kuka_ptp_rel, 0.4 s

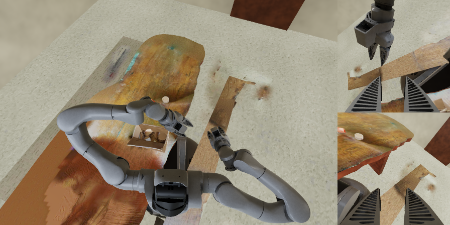R joints -159 -68 92 -166 124 -55 -55, 363 -261 139, 76 1 -65, 32 -88 35, 59. L joints -40 54 81 -144 -64 44 -48, 292 -84 275, 11 -55 -83, -70 55 -45, 54. Camera -190 8 1259, 51 1 -86, 3 -100 1

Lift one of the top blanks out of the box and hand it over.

R: GRIP(60.0)
L: PTP_REL {A1 -16.66, A2 -4.79, A3 20.53, A4 3.30, A5 -11.64, A6 8.80, A7 3.76}
L: GRIP(54.8)
